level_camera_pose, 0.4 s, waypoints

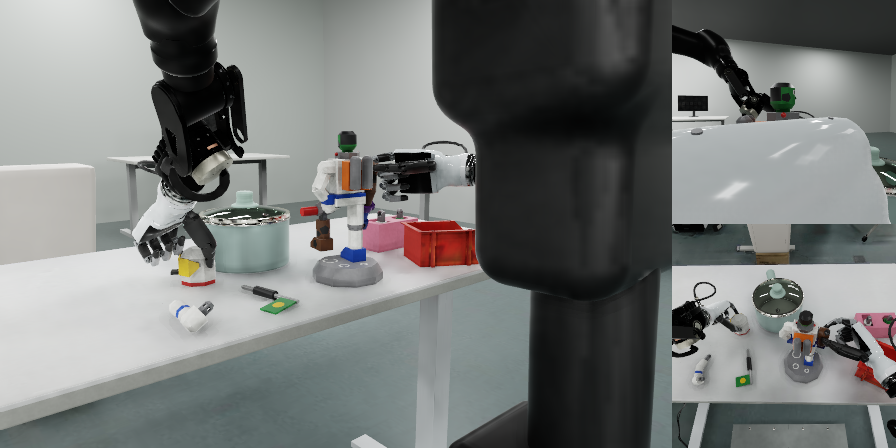R 56 65 898, -84 -34 -42, -45 0 89, 25, tips -67 133 179, -67 174 195, -65 125 142, -84 131 131, -103 137 119. L -231 215 849, 38 76 54, -82 1 57, 56, tips 37 102 195, 40 188 209, 45 124 155, 66 127 146, 87 134 139. Camera 254, 0 18 98, 100 0 0
R514516474416466458455500589025t500500500i500500500m500500500r500500500l500500500 L442554462538576554418501557056t500500500i500500500m500500500r500500500l500500500

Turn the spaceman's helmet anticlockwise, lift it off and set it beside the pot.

R514516475416466458455500589000t500499500 L443554462538576554418501557079t500499500
